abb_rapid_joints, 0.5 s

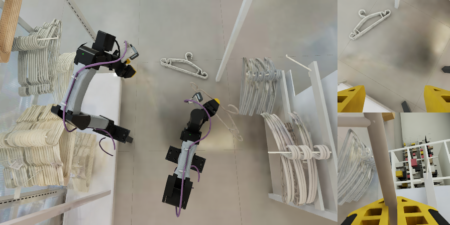R joints 4 48 16 20 25 -73, 305 -277 620, 91 -36 -19, 10 -25 96, 3. L joints -5 82 98 -80 20 28, 295 149 730, 39 -37 -84, -62 -78 6, 55. Camera -46 -226 1543, 23 15 -96, 35 -93 -6
T_ROB_R: MoveAbsJ [4.4,47.8,16.0,19.7,25.5,-73.3], vmax, fine, tool0;
T_ROB_R: g_MoveTo 2.9;
T_ROB_L: MoveAbsJ [-4.9,81.6,97.6,-79.6,19.9,28.3], vmax, fine, tool0;
T_ROB_L: g_MoveTo 54.6;

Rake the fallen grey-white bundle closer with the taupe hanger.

T_ROB_R: MoveAbsJ [7.4,64.4,16.2,41.4,4.0,-62.4], vmax, fine, tool0;
T_ROB_R: g_MoveTo 0.0;
T_ROB_L: MoveAbsJ [-13.9,90.5,106.4,-78.4,30.5,42.7], vmax, fine, tool0;
T_ROB_L: g_MoveTo 54.1;
